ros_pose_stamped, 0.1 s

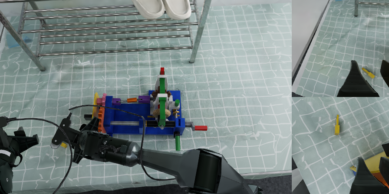R 222 198 136, 37 37 -85, 87 -45 19, 28. L 203 352 263, 68 26 -69, 24 -96 -13, 39. Camera -8 -1 899, 43 -1 -90, -5 -100 -1
right_pose: {position: {x: 0.2224, y: 0.1983, z: 0.1357}, orientation: {x: -0.807, y: -0.523, z: -0.269, w: 0.056}}
right_gripper: {position: 0.0280}
left_pose: {position: {x: 0.2030, y: 0.3524, z: 0.2631}, orientation: {x: -0.914, y: -0.086, z: -0.381, w: 0.109}}
left_gripper: {position: 0.0387}

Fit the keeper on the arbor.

right_pose: {position: {x: 0.2216, y: 0.2331, z: 0.1072}, orientation: {x: -0.816, y: -0.511, z: -0.256, w: 0.088}}
right_gripper: {position: 0.0276}
left_pose: {position: {x: 0.2030, y: 0.3518, z: 0.2630}, orientation: {x: -0.914, y: -0.091, z: -0.380, w: 0.105}}
left_gripper: {position: 0.0390}
